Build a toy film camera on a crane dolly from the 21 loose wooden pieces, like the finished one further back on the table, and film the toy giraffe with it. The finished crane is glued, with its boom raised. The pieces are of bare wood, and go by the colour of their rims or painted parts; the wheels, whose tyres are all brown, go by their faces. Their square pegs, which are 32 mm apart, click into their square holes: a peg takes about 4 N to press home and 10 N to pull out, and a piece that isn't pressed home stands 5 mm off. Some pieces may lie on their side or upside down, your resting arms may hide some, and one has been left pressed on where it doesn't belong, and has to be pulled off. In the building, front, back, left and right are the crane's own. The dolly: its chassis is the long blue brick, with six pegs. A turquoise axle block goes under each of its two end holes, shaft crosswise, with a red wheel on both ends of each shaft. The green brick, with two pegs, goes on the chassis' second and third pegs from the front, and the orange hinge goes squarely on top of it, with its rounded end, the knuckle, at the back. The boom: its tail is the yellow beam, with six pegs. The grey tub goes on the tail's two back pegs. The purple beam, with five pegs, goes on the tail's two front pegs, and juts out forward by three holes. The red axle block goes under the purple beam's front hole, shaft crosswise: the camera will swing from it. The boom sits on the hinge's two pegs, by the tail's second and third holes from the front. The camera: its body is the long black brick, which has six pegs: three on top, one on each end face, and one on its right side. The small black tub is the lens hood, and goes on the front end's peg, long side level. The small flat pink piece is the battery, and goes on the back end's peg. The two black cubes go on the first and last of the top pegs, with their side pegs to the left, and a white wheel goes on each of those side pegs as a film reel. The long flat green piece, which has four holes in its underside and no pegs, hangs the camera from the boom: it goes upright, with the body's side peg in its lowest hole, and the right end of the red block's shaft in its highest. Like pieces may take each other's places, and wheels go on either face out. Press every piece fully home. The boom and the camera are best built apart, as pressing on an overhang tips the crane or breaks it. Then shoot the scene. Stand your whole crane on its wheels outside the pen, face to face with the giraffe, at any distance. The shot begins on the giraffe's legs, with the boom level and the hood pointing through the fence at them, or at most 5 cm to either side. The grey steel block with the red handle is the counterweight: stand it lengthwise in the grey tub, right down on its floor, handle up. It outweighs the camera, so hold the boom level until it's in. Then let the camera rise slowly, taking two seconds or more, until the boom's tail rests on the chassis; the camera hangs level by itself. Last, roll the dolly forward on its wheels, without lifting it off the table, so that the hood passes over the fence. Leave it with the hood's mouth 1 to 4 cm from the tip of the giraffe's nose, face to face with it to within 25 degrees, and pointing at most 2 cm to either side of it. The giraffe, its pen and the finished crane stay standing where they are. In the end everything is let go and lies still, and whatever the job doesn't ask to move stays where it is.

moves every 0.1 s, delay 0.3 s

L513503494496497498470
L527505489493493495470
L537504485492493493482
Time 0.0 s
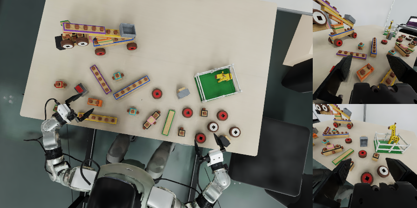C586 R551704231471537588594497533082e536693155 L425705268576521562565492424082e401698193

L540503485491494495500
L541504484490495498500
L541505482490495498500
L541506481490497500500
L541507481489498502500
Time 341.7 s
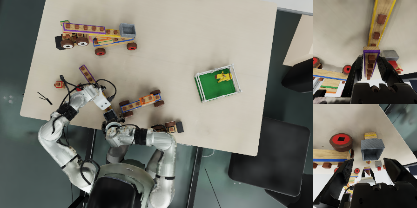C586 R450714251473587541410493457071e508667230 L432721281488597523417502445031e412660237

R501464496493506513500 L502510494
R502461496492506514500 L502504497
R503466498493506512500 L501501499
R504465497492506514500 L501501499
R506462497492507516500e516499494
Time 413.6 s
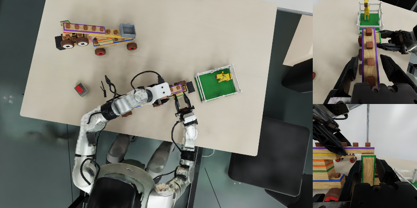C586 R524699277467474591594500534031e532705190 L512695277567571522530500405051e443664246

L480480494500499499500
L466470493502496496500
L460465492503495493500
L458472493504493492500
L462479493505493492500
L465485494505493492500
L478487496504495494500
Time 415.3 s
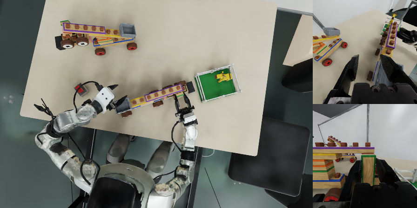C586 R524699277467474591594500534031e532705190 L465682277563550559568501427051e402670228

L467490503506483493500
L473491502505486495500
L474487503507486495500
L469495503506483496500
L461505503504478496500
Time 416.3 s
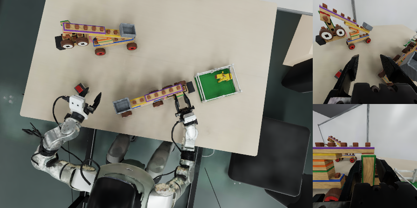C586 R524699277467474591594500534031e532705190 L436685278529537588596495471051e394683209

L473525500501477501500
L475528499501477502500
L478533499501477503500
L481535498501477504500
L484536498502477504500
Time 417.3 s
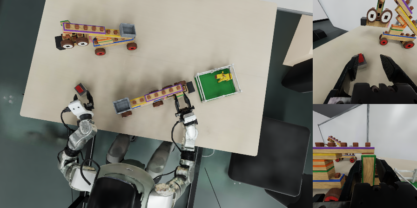C586 R524699277467474591594500534031e532705190 L416708278463531588592495540051e407704202

L495511500500494503500
L495510501500495502500
L495512501500495502500
L496511501500496502500
L497509501500497502500
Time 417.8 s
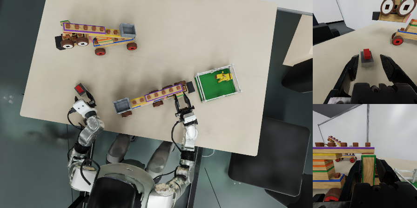C586 R524699277467474591594500534031e532705190 L413715279448528581584498554051e413709202

L498508501500497502500
L498508500500497502500
L499508500500497502500
L500505500
L501503499
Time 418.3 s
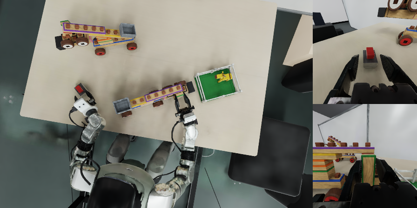C586 R524699277467474591594500534031e532705190 L410718280442527577580499560051e415710203

L502501499
L502501498
L503501498
L503501498
L502501499
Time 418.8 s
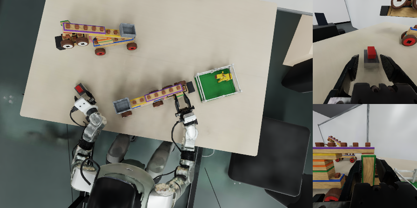C586 R524699277467474591594500534031e532705190 L410720280441526576579499562051e416710204

hold
hold
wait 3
L496502507500499500490
L492504513500499500490
L489504516500498500494
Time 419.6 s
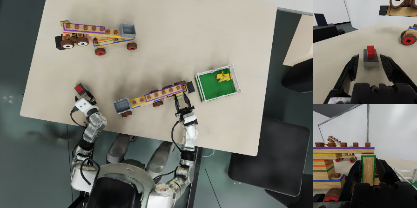C586 R524699277467474591594500534031e532705190 L410720280441526576579500561051e416710204

L489503514
L492502509
L493502508
L493501508
L493501509
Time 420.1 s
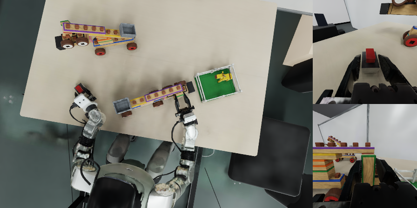C586 R524699277467474591594500534031e532705190 L408721285440526576578500562042e417710207

L493501508
L493501508
L494500507
L496499505
L497499503
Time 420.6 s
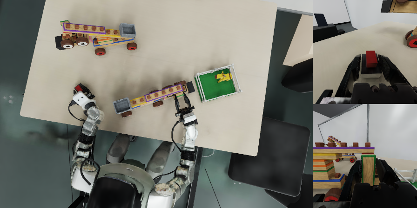C586 R524699277467474591594500534031e532705190 L405723287440526576579501562042e417710209

L498498503
L498498503
L498498502
L498499501
hold
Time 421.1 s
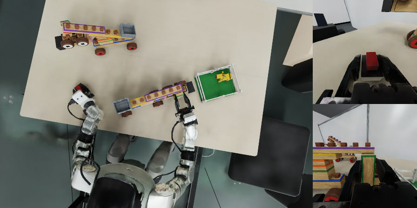C586 R524699277467474591594500534031e532705190 L405723288440526576578501562042e417710209

hold
hold
hold
L500499500500500500460
L500499500500500500460
L500500500500500500473
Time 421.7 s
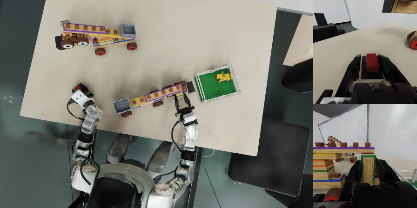C586 R524699277467474591594500534031e532705190 L404723288440526575578500562042e417709210

L500500500500500500481
L500500500500500500481
L500500500500500500481
L501485500500502500490
L502469500501504500490
L505452500503511499490
L507439501506517498490
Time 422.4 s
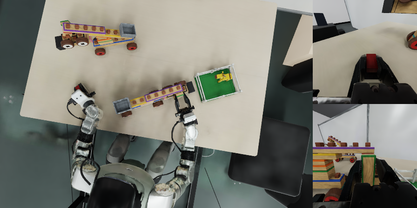C586 R524699277467474591594500534031e532705190 L404722288440527575579501562020e415708210

L510439500505521497490
L513443500504523496490
L513445500504524496490
L510445499504523496490
L511446498505523495490
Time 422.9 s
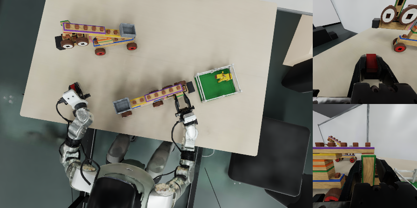C586 R524699277467474591594500534031e532705190 L407704288461529587591500541020e405701209

L511446498505523495490
L513448497505522495490
L513449496505522494490
L515455495504521494490
L516458494504521494490
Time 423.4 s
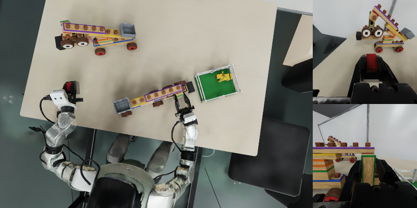C586 R524699277467474591594500534031e532705190 L413685287496530595600497506020e396689208

L519461493505521494490
L522463492505522494490
L525466491505522494490
L528467490505522494490e501490510
L532473488505522494490e502494510
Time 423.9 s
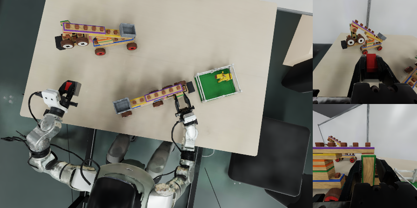C586 R524699277467474591594500534031e532705190 L422673284529530591596492472020e393680209

L534478487505522494490
L536486486503521495490
L538487486504521495490
L527486491505514495490
L528486490505515495490
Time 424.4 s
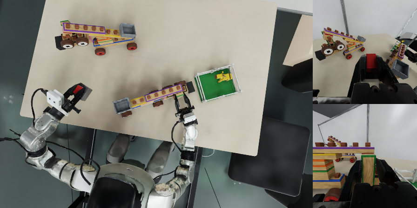C586 R524699277467474591594500534031e532705190 L437667278560527575580487441020e394677212

L531486489505516495490
L526485491505514494490
L527487491504514494490e505501512
L531488490504516494490e507501515
L525487491504514494490
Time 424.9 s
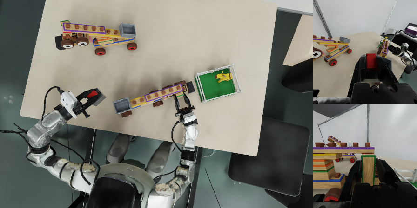C586 R524699277467474591594500534031e532705190 L451667272578524558562486423020e395676215

L523492492502513495490
L522490493503512495490
L524487493504512494490
L515488497503508494490
L510495499502505495490
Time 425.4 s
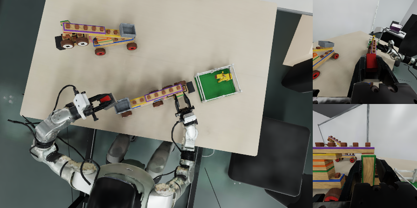C586 R524699277467474591594500534031e532705190 L463667267589522540544485411020e397676220

L506496500503504494490
L505496501503503494490e505512504
L505494500504502495490e505510504
L504495501503502496490
L503493501504502496490
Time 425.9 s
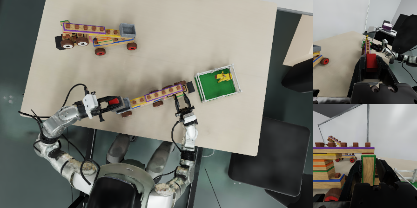C586 R524699277467474591594500534031e532705190 L468669266593520531534484407020e399677223

L503493501504502495490
L504492501504502494490
L503490501504501494490
L501489501503501495490
L499487502504500495490
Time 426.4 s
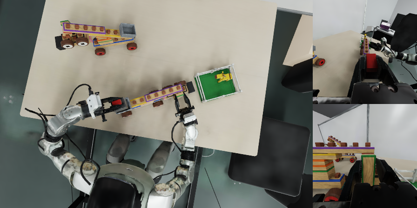C586 R524699277467474591594500534031e532705190 L470673265594520528531484406020e400681224

L499487502503500495490
L499487503503499495490
L500486502503499495490
L499487502503499496490
L500491501502500497490
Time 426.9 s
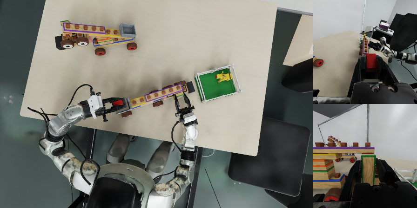C586 R524699277467474591594500534031e532705190 L470673265594520527530484406020e400681224

L500495501
L500497500
hold
hold
hold
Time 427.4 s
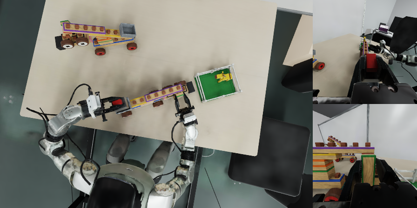C586 R524699277467474591594500534031e532705190 L470670265595516528530486406020e400681224

L501504500
L501506499499500499490
L501508500
L500510500
L499506500
L499506500
L498504501
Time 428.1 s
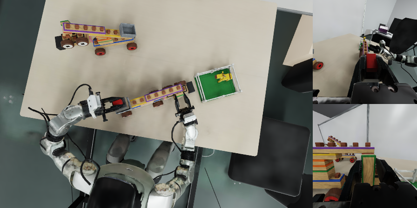C586 R524699277467474591594500534031e532705190 L470671265595514528530484406020e400683223

L496502502
L495502503
L493502504
L497504502503499504490
L500506500505500508490
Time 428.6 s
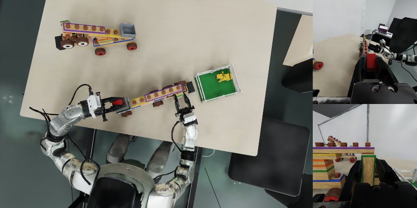C586 R524699277467474591594500534031e532705190 L469672265595514527529484406020e400683223

L503507498506499510490
L503508498506499511490
L504510497506500511490
L504510498506500511490
L504510498504499507490
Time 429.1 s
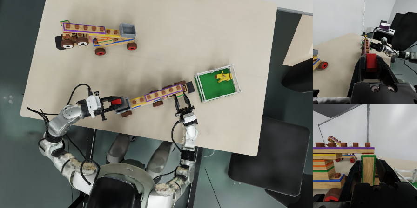C586 R524699277467473591594499534031e532705190 L469673265594520529531492405020e400681223

L503510499502499504490
L502508500
L500506501
L500504501
L500504501
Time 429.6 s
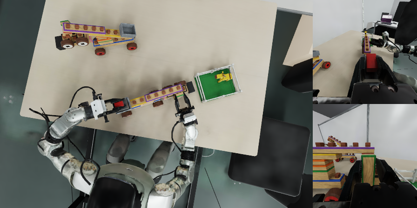C586 R524699277467473591594499534031e532705190 L471675264592525528530499404020e400680223

L499503501
L499503501
L500503501
hold
hold
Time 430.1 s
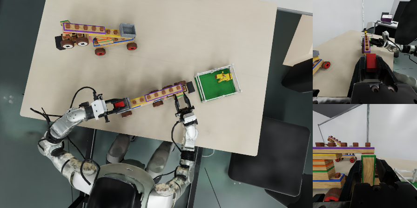C586 R524699277467473591594499534031e532705190 L471676264592526529530500405020e400680223

hold
hold
L500503500
L500506500
L500507500
L500508499
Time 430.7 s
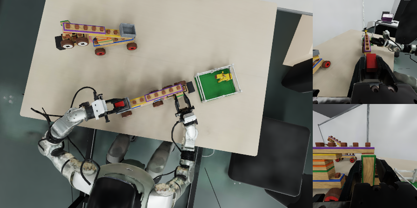C586 R524699277467473591594499534031e532705190 L471676264592526529531500405020e400681223

L500508499
L500508499
L501504499
L500503499
L500503499
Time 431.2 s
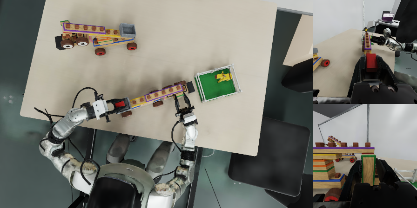C586 R524699277467473591594500534031e532705190 L471680264592526530531500405020e400682222

L500503499
L500503499
L500503499
L500503499
L500503499
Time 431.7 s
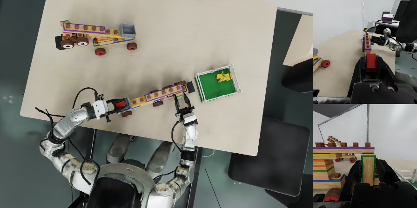C586 R524699277468473591594499533031e532705190 L471680264592526530531501405020e400683222

L500502499
L500502499
L500502500
L500502500
L499502500
hold
hold
L500501500499500501522
L500501500499500501522
L499502500499500501517
L499502501
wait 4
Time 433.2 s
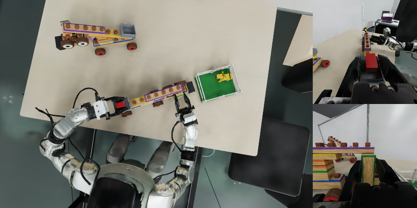C586 R524699277468473591594499534031e532705190 L471680264592526529530501405040e399682222

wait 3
L496494499
L492489497
L489483496
L488483495
R500498499 L488482496
R499495499 L488483496
R499493500 L492488497
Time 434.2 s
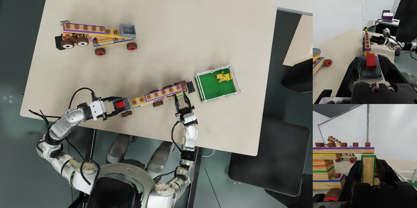C586 R524699277467473591594499534031e532705190 L468676263591527530531501405040e398680221

R500491500 L496495498
R500491500 L498499499
R500491500 L499500500
R500491500
R500491500
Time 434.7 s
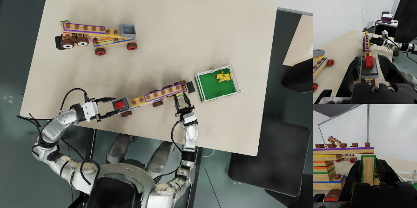C586 R523697277467474591594499534031e533705190 L465671262592527530531501405040e397677219

R500491500
R500491500
R500492499
R500492499
R500492499
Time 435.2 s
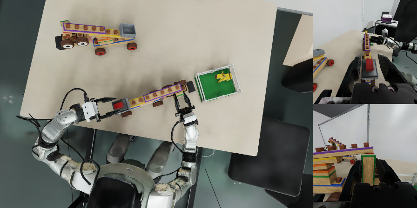C586 R523694277467474591594499534031e534704189 L465671262592527530530501405040e397677219

R499491499
R500491499
R499492499
R500492500
R500493500
